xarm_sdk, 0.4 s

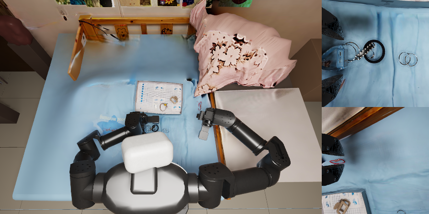R 422 -317 200, 34 -3 -94, 26 96 6, 16. L 388 58 45, -1 -14 -99, -100 3 0, 72. Camera -1 -46 1320, 40 -1 -91, 0 -100 1
right.set_servo_cartesian([421.9, -317.0, 200.2, 176.3, 19.8, 163.5])
right.set_gripper_position(151)
left.set_servo_cartesian([388.3, 57.8, 45.3, 179.7, -8.2, -91.5])
left.set_gripper_position(660)

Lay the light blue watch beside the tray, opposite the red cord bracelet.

right.set_servo_cartesian([421.8, -316.9, 200.3, 176.4, 19.8, 163.6])
right.set_gripper_position(158)
left.set_servo_cartesian([388.3, 57.8, 45.3, 179.8, -8.3, -91.5])
left.set_gripper_position(529)
